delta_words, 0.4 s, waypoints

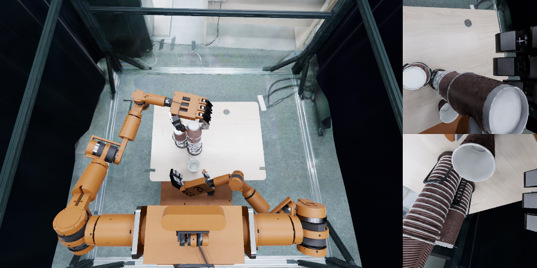R -11 1305 195, 12 43 89, 92 29 -26, 104, tips -128 -35 145, -211 -152 119, -188 -184 116, -163 -211 102. L -34 1037 394, -15 98 -10, 81 18 56, 51, tips -131 57 131, -156 127 127, -119 142 128, -93 166 116. Camera 1463, 1 95 32, 100 -2 0

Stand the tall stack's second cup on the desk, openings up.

R right 0 tipaway 0 close 1r500500500 L left 6 up 47 near 6 tipaway 3 cw 2 tipright 2 close 1t500500500i500500500m500500500r501499500
